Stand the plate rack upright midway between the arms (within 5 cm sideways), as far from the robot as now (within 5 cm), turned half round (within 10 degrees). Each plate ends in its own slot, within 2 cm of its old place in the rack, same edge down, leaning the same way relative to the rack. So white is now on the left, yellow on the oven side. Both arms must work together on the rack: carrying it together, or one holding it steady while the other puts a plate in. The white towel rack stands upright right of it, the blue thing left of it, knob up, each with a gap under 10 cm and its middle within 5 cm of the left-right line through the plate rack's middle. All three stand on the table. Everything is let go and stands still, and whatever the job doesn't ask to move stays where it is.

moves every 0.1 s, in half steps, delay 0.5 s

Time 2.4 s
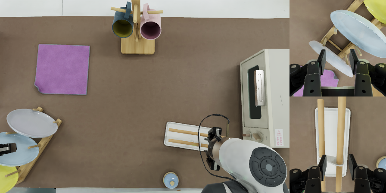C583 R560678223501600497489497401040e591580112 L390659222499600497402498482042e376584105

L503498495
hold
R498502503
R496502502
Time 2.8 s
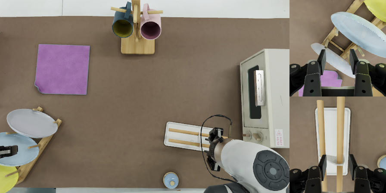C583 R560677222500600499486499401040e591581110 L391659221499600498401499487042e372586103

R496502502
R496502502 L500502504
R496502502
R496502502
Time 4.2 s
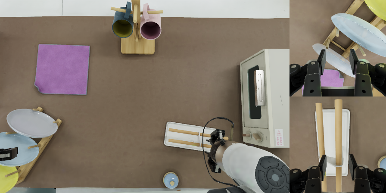C583 R561677222500600501485501401040e590582107 L391659220500600501401500490042e370588101

R499496502 L497496501
L497496501
L497496501
L498496499
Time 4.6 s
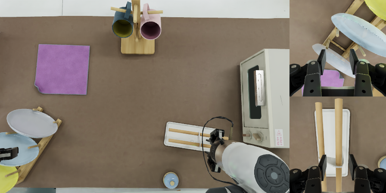C583 R561677222500600500485500401040e590582108 L391659220500600500401500490042e370587101

hold
hold
hold
hold
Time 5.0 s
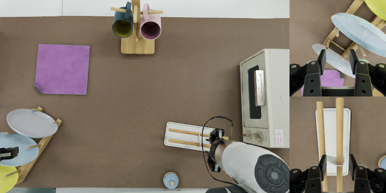C583 R561677222500600500485500401040e590581108 L391659220500600500401500490042e370587101

R500514496
R502530494
R502546494
R502558494
R500560493
R500556493
R500538493
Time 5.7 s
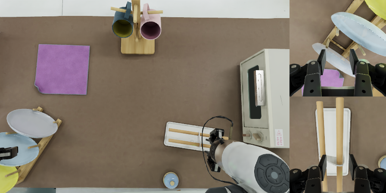C583 R561677222500600500485500401040e590581109 L391659220500600501401500490042e370587101

R500524496
R500514496
R500508496
R500508496
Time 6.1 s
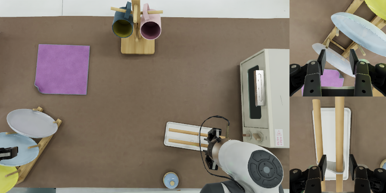C583 R561684222500600499485499401040e590580111 L391659220500600501401500490042e370587101

R500508496
R502508494
R502506494
R500500496
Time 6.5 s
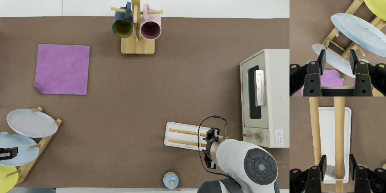C583 R561686222500600498485498401040e590580113 L391659220500600500401500490042e370587101

R502496497501498498460
R501494498501498498460
R501494498501498498461
R501494498501498498478
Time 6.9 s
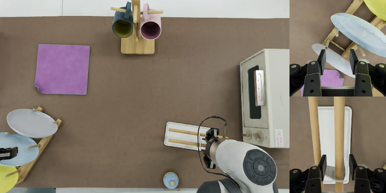C583 R561688222500600499485499401040e590580113 L391659220500600500401500490042e370587101

R501494498501498498486
R504494498500500500486
R504494498500500500486
R504496498
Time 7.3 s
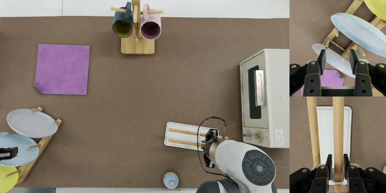C583 R561688222500600499485499401018e590580113 L391659220500600500401500490042e370587101

R504498498
hold
hold
R503478499
R502458501
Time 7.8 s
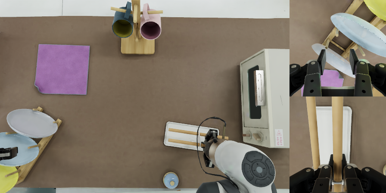C583 R560688222500600500486500401013e590580112 L391659220500600500401500490042e370587101

R501436503
R498422506
R497438508
R499462509
